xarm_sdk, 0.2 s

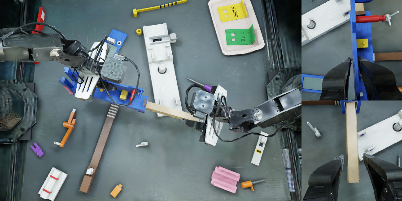R -53 -93 110, 21 69 -70, 95 -31 -2, 30. L 32 107 142, -15 -47 -87, -95 32 -1, 4. Camera -199 8 874, 24 0 -97, -4 -100 -1
right.set_servo_cartesian([-53.1, -93.3, 109.8, -178.4, -45.8, 70.6])
right.set_gripper_position(417)
left.set_servo_cartesian([31.7, 106.6, 142.3, -179.6, -29.7, -108.7])
left.set_gripper_position(63)

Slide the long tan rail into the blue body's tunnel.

right.set_servo_cartesian([-57.9, -106.8, 102.5, -179.9, -44.9, 72.3])
right.set_gripper_position(422)
left.set_servo_cartesian([31.8, 106.7, 142.2, -179.5, -29.8, -108.7])
left.set_gripper_position(0)
